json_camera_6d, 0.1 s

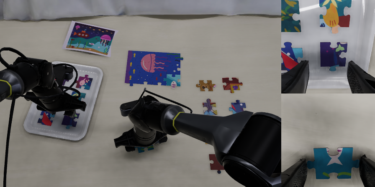R 11 143 763, 0 46 89, 96 -24 12, 64. L -225 51 762, 2 45 89, 98 18 -11, 52. Camera 754, 0 -47 -88
{"right": {"position": [0.011, 0.143, 0.763], "rotation": [-0.269, -0.856, 0.442, 0.963, -0.239, 0.123], "gripper": 0.064}, "left": {"position": [-0.225, 0.051, 0.762], "rotation": [0.206, -0.876, 0.436, 0.978, 0.176, -0.109], "gripper": 0.052}}

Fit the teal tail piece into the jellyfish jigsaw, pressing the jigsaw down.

{"right": {"position": [0.011, 0.137, 0.752], "rotation": [-0.269, -0.856, 0.442, 0.963, -0.239, 0.123], "gripper": 0.058}, "left": {"position": [-0.225, 0.051, 0.762], "rotation": [0.206, -0.876, 0.437, 0.978, 0.176, -0.109], "gripper": 0.052}}
